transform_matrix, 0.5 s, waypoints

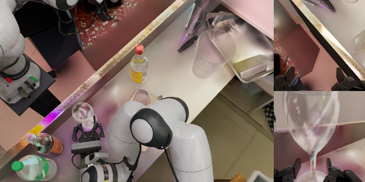R 35 82 51, 67 73 -13, 74 -67 0, 57. L 407 254 303, 29 -14 -95, -70 -71 -11, 86. Camera -26 -257 1213, 25 21 -95, 64 -77 0
right matrix: 0.089 0.741 0.666 0.035 0.097 -0.672 0.735 0.082 0.991 -0.001 -0.132 0.051; gripper: 0.057
left matrix: 0.655 -0.696 0.294 0.407 -0.691 -0.709 -0.139 0.254 0.305 -0.112 -0.946 0.303; gripper: 0.086

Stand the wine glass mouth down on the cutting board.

right matrix: 0.084 0.739 0.669 0.036 0.092 -0.674 0.733 0.081 0.992 0.000 -0.125 0.053; gripper: 0.056
left matrix: 0.654 -0.697 0.294 0.407 -0.692 -0.708 -0.139 0.254 0.305 -0.112 -0.946 0.303
